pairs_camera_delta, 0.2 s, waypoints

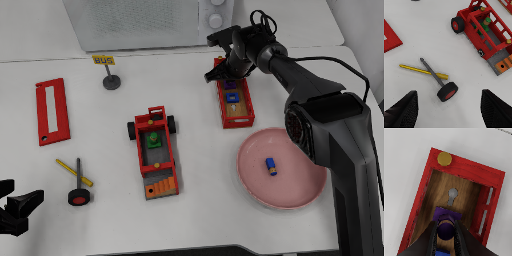R 106 -139 847, -5 17 98, 93 -35 11, 15. L -293 110 540, 36 -20 91, 92 22 -31, 59. Camera 693, 0 -53 -85

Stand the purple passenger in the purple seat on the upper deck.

R: position x=+2 y=-1 z=+4 rotation rx=-3.4 ry=-1.7 rz=+0.4 grip=-6 | L: position x=+0 y=+0 z=+0 rotation rx=+0.0 ry=+0.0 rz=-0.1 grip=+1
